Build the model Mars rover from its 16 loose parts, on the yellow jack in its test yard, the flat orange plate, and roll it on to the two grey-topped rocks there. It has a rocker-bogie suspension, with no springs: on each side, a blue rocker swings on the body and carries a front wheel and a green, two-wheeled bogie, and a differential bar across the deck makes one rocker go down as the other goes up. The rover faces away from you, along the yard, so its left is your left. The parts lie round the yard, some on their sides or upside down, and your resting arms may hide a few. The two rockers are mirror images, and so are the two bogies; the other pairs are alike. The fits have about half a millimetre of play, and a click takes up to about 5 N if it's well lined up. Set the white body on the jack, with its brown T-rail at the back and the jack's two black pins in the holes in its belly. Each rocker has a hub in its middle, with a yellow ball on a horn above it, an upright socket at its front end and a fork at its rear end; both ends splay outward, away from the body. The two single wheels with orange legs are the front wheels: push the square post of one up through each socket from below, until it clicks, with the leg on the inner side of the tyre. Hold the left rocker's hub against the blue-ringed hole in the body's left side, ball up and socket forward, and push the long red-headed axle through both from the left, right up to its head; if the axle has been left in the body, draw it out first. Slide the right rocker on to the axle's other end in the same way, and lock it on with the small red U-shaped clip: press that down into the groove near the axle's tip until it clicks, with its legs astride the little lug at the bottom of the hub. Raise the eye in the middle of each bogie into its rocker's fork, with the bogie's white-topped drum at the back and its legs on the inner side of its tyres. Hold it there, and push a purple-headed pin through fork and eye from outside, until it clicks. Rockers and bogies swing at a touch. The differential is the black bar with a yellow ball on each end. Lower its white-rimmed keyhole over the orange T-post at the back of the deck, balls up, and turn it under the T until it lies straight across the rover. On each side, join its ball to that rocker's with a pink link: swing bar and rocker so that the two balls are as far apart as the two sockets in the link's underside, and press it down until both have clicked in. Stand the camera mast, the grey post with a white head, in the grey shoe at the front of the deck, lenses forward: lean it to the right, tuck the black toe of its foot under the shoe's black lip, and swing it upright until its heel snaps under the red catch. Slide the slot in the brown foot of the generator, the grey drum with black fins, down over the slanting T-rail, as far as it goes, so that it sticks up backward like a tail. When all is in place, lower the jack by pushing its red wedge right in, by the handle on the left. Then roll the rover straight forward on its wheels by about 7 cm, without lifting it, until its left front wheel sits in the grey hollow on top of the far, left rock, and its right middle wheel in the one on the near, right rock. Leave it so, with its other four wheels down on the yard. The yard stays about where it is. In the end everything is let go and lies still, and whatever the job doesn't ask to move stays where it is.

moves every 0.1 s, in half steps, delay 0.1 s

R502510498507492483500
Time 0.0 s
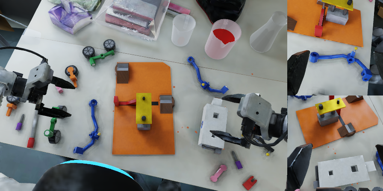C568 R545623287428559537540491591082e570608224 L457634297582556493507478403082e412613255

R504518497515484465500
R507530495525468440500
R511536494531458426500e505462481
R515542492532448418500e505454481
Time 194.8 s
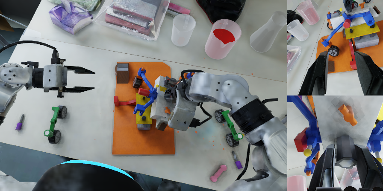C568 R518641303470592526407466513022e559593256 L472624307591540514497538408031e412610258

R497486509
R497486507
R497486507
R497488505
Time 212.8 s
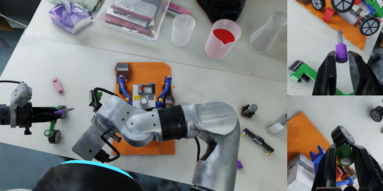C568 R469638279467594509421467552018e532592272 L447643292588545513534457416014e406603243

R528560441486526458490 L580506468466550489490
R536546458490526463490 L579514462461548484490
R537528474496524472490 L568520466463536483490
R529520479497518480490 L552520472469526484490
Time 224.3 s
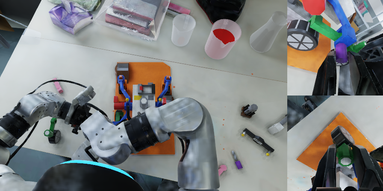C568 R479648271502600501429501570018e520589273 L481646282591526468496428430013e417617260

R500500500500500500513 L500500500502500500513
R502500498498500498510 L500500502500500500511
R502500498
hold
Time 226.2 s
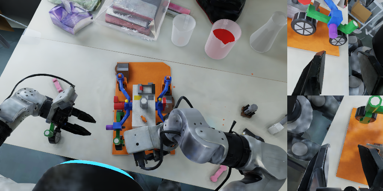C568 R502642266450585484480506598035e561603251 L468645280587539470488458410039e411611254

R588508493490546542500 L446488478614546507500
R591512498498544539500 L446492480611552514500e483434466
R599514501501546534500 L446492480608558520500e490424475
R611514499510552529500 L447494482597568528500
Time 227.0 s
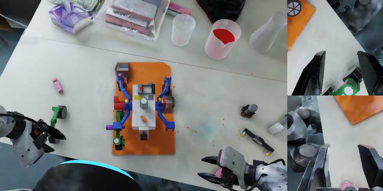C568 R542653258424560526544519587035e569592214 L445650268551585487424537446039e407590243

R643524480532590497500 L444478531574570572500
R630534474523584494500 L453488523560558566500
R615540474515578494500 L463490522553552555500
R588538479507560495500 L475494520539540541500
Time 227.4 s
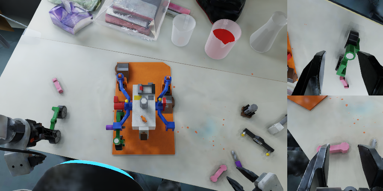C568 R566657255449550570583505556035e566601203 L436647273517598513402518494039e404596236

R568534482503546495500 L480498515527530532500
R538522486500526498500 L487502506513514518500
R520514485496514499500 L492504499505506509500
R508508487494504501500 L495504497
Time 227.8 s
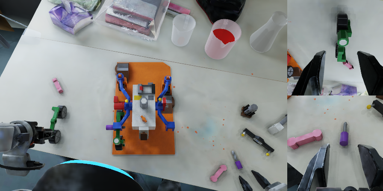C568 R576661254468546583593501536035e564608199 L433646277504596527401501513039e404598235

R504506487 L497504496
R504506487 L497502496
R502506486494504501500 L497502496
R500504490 L497502496
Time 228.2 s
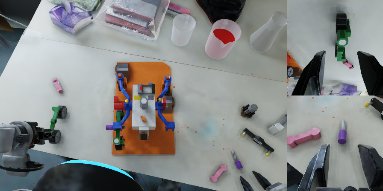C568 R577662254469547583594501534035e564608199 L432646277504596528401500514039e404598235

R499502496
hold
hold
hold
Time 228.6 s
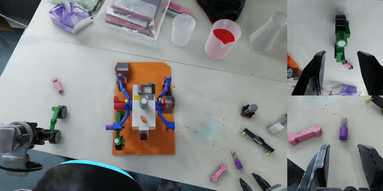C568 R577662253470548582594502533035e564607199 L432646276503596527401500513039e404599235

R494506515500506498500 L499524504
R488516528500514498500 L497546509
R481524537498514498500 L494560513
R477528538498510498500 L494560511
R483524533 L495540505
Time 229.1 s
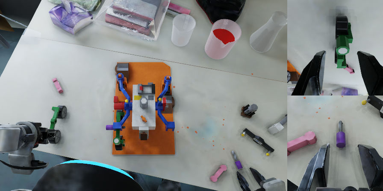C568 R576664258478548585597500525035e564607199 L432653278504596528401500514039e404601236

R486524526 L496522501
R490518512 L498506498
R492512501
R495506497498500500464 L500500502500502502467
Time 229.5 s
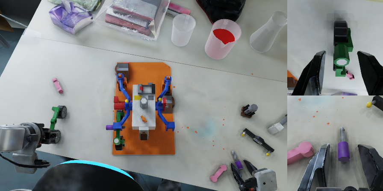C568 R574667263479548585597500524035e564609201 L432657278503596526401500513039e405603236

R496504499498500500464 L501500504500502502467
R496504499498498500478 L500500502500500502480
R496504499498498500487 L500502500500500500490
R496504499498498500487 L500502500500500500490
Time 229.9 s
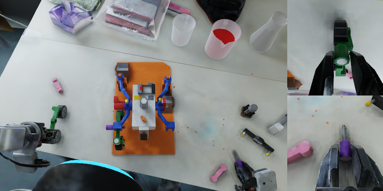C568 R575667263480549585597500523014e564609201 L432656279503596527401499513018e405603237

R496502499498498500487 L500500498498502500490
R498502498
hold
hold
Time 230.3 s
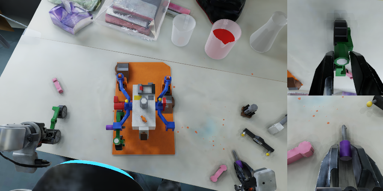C568 R574667263479549585597500524014e564609201 L432656279503596527401499514018e405603237

hold
hold
hold
hold
hold
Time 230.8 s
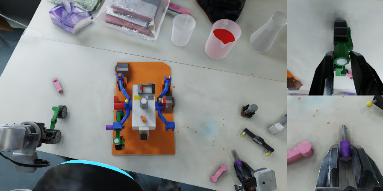C568 R574667263479549585597500524014e564609201 L432656279503596526401499514018e405602237

hold
L509478503501502496490
L517456506501506492490
L553430518508522474490
L583418530514536457490
L606416531516544445490
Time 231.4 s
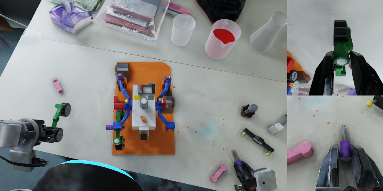C568 R574667263479549585597500524014e564609201 L437649280514595527403508522018e405599239

L605420527514544445490
L599430515509540450490
L591438511507536454490
L587444503506536459490
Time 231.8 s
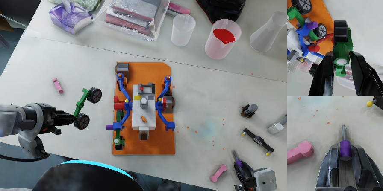C568 R574667263479549585597500524014e564609201 L457635285550582527420533549018e406598247

L589446501504536461490
L590458492497538468490e523492555
L591468486492538475490e530498566
R498482502501498496490 L592486478484536486490
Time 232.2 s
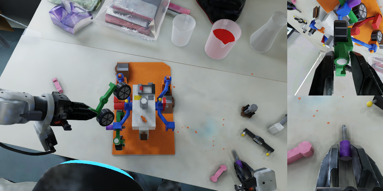C568 R574667263479549585597500524014e565608201 L474624285573567514444546568018e410598256

R497464505501496494490 L595496474477538495490
R486450528511484468490 L598508467471534510490
R479438560526472445490 L596516465469530521490
R463436576537456424490 L601528460467516533490
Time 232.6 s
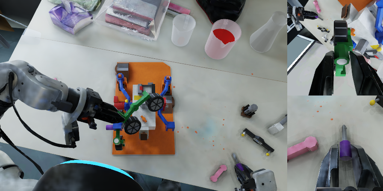C568 R573665262480554582595491529013e566603202 L491623280574567489461554574018e422597271

R454438574542448417490 L607534460468506541490
R448440569550442416490 L612550455474486553490
R445440565554438417490 L613560457479472560490
R444442559561436424490 L598572463489452562490
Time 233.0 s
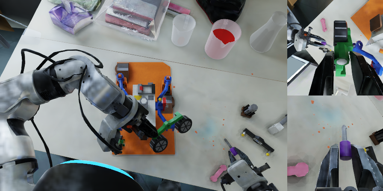C568 R566656272480547586566442548013e568599206 L510629271553581474450555567018e444592282

R441444551564432430490 L585578473501440561490
R438452544568430443490 L556576485516432552490
R432460534568424453490 L537570490525430545490
R428474521558422471490 L513554504534432535490
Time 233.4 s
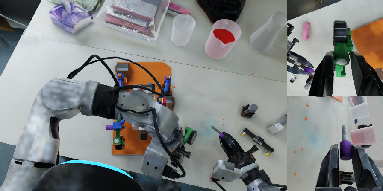C568 R555648281460525588516407534013e568606209 L522644264527595488416530546018e466590282

R430490506546422481490 L501542506537440529490e574482465
R434502494532426495490 L488526512536448521490e560480467
R440508489523430503490 L482520513535454517490
R447510484511442508490 L483514521528462512490
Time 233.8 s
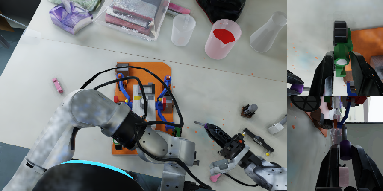C568 R543645284426507567495400505014e567616222 L522652263508599512402506519018e478589277

R453510481503452510490 L488510530526470508490
R459504486499470508490 L494504543517482504490
R463496495499484506490 L501502548510492500490
R476488502501494506490 L505498534506498497490
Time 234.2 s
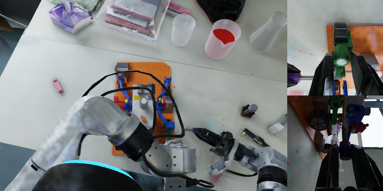C568 R535649281411504546496400501014e565619232 L519655267500597524400499503018e482589274

R485480508505498507490 L507496517
R494476511505500507490 L507496503
R494478511505500507490 L506496501
R496476511505500507490 L506496501
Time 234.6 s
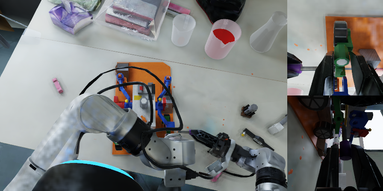C568 R534649280411504545496400501014e565620231 L519655270499597525400499502018e481589275

R496478511505500507490 L506496501
R495482509503500508490 L506496501
R497486507 L506496501
R499492504 L504496501
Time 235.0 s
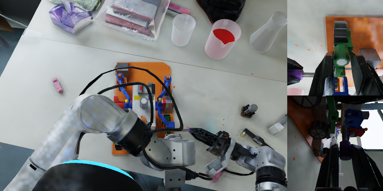C568 R533647281411501545499400500014e565619232 L519655270500597525400499503018e481589275

L504496501
L502496502
L502496502
L502498502
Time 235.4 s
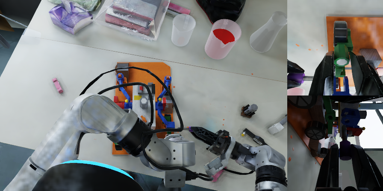C568 R533646281411500545500400499014e565619232 L519655270500597525400499503018e481589275

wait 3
R492494501500498498490 L501492504
R486486504501496496490 L499484506
R488486504 L499476504
R496490503 L498474500
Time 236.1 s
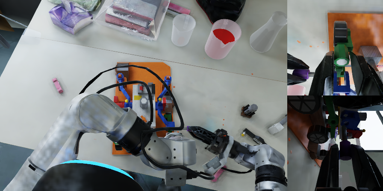C568 R531645282410501544499400499014e565619232 L520653271501596527400500503018e481588275

L497474496
L497476494
R504498499 L497486494
R504498499 L497494496
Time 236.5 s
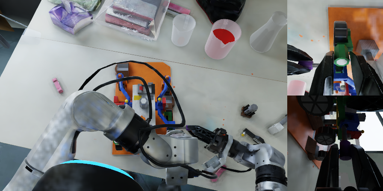C568 R531645282410501543499400499014e565619232 L519648272501596527400500503018e480585275

L497500496
hold
hold
hold
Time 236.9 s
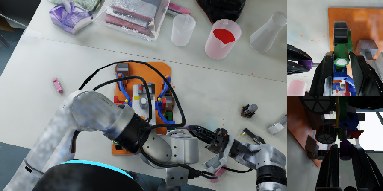C568 R531645282410501544498400499014e565619231 L519648271501596526400500503018e480585275

hold
hold
hold
hold
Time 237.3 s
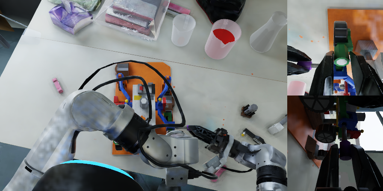C568 R531645282410501544498400499014e565619232 L519648271500597526400500503018e480585275

R501496504500496498490 L502498502500498498490
R501492506501494494490 L505498503499496496490
R503496504499494494490 L505498503499494494490
R502504498 L504498501499494494490
R500506498 L502500500499496496490
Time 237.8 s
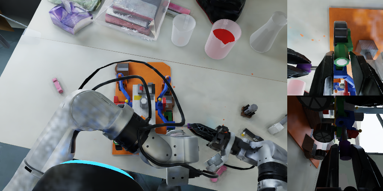C568 R531643283409502542496400498014e565618233 L520648271502597526400501501018e480584275

R498504498
R494504499
R490502500
R488500500
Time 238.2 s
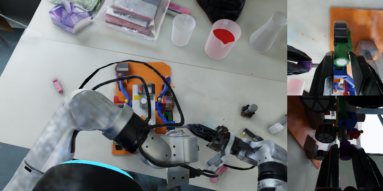C568 R531644282409504541495400499014e565618233 L520648271502597526400502500018e480585275

R486498502
R490498503
R494496503
R496498503
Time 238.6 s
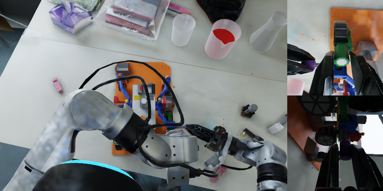C568 R530644282409504541495400499014e566618232 L520648271502597525400503500018e480585276

R496498501
hold
R496498503
hold
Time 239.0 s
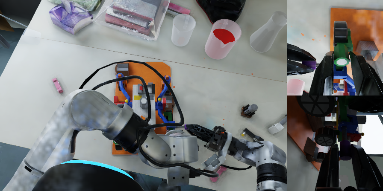C568 R529644282409504541495400499014e565618232 L520648271502597525400503500018e480585276

hold
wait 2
R494500501 L500500500
R488502500 L502500502500500498490
R484500498
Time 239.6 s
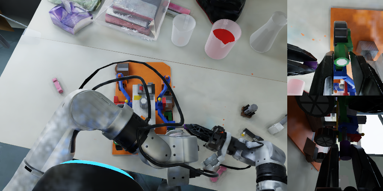C568 R529644283409504541495400499014e565618232 L520648271502597525400503499018e479585276

R482500499 L506498501
R486498500 L506498499
R490498500 L506498501501502496490
R491498497 L508496501
